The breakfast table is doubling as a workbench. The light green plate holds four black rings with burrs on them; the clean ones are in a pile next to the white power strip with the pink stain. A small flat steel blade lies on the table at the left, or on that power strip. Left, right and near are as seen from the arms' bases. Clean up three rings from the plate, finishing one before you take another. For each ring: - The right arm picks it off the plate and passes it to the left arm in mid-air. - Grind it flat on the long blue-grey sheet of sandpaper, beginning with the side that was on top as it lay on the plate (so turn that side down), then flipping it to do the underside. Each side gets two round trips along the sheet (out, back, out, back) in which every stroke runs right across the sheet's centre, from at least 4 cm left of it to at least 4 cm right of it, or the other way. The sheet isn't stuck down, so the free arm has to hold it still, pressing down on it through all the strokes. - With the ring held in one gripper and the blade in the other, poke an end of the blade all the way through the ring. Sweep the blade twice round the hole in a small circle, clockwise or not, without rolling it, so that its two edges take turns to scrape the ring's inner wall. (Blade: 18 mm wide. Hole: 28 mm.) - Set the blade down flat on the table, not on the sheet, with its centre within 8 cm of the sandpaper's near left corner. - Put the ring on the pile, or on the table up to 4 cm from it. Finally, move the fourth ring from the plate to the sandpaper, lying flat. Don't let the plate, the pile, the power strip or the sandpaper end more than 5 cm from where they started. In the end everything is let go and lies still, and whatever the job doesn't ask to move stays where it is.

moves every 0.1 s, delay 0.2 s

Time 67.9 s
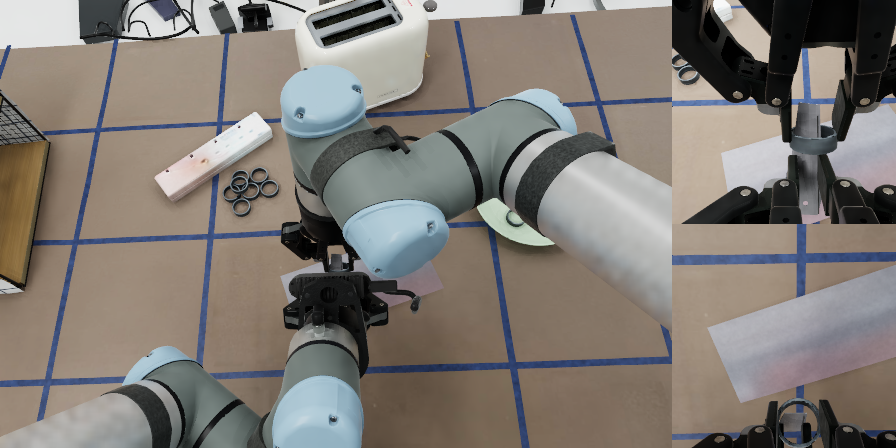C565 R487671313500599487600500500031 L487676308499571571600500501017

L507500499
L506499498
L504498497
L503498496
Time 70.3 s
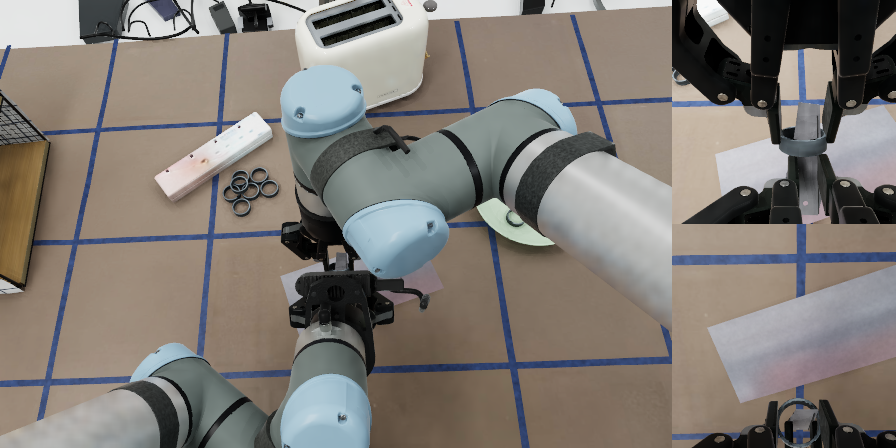C565 R487671313500599487600500500031 L489676308499571571600501501017

L499498497
L497499498
L496500499
L496501500
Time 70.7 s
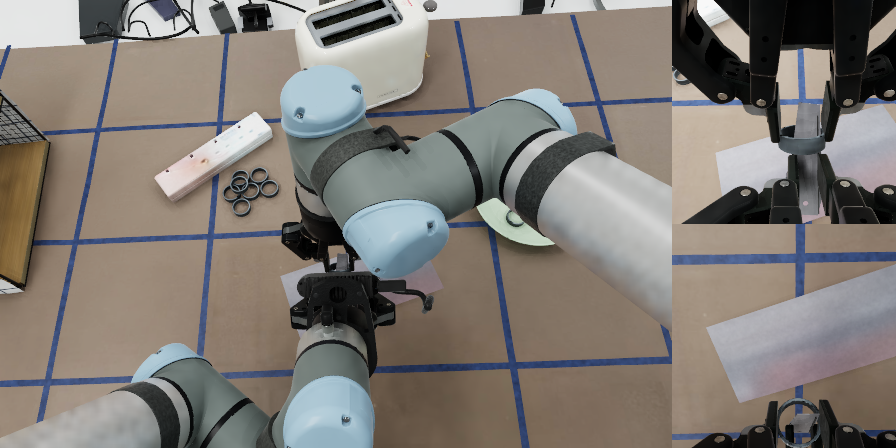C565 R488671313501599487600499501031 L489676308499571571600501501017

L496501501
L497501501
L498501500
hold
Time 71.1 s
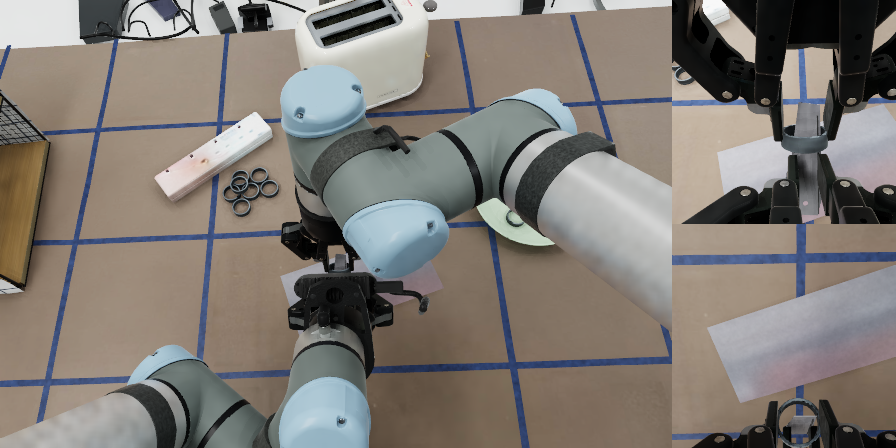C565 R487671313500599487600500500031 L488675308499571571600500501017

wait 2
R500499501 L500502499
L500503498
R500497503 L500507493
R500496504 L500512489
R499495507500499500490 L499517483
R498494510501498501490 L497522478499500500490
R494497515504493503490 L489523475495499499490
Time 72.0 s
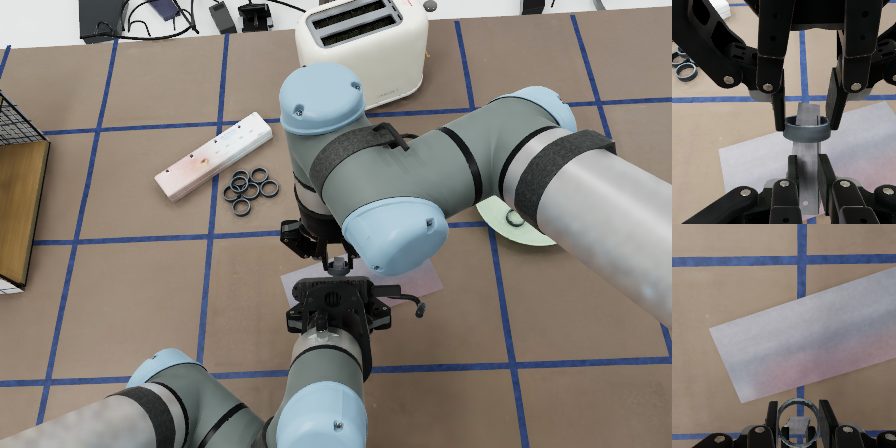C565 R487671314500599487600500501031 L488677306499571571600500501017

R489501519506488505490 L482523474492497499490
R481507526510480509490 L469520474487495498490
R474513531513473512490 L458517474483493497490
R468519534517466514490 L448514475479492496490
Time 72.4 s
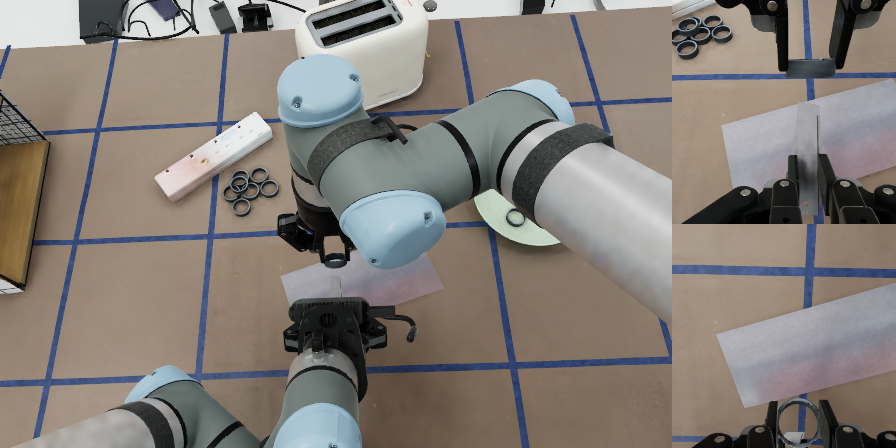C565 R485670318498600491600503508031 L485683300499574567600500502017

R464524536519462516490 L442513475476491496490
R462526538520459517490 L444513477474490495490
R460527539521458517490 L447513479473490495490
R460527539521457518490 L457516483473490495490
